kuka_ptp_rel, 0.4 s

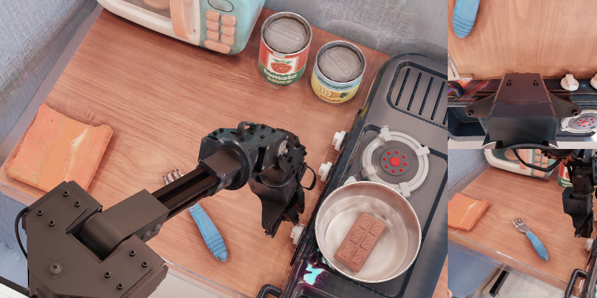R joints -16 18 20 -17 48 -95, 303 -130 42, -1 -25 -97, 100 -2 -1, 11. Camera 29 -169 849, 36 17 -92, 42 -91 0

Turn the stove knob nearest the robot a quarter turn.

PTP_REL {A1 -0.33, A2 -1.21, A3 1.98, A4 -0.18, A5 -0.84, A6 0.00}
GRIP(10.5)
